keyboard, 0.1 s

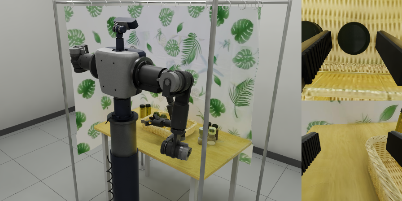R -37 807 1802, -68 19 71, 72 -1 69, 73. L 203 880 1807, 28 95 -15, -64 7 -77, 53. Camera 928, 0 34 94, 100 0 0

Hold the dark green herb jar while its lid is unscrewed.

R> z2 L> d1 r22 w3 z2
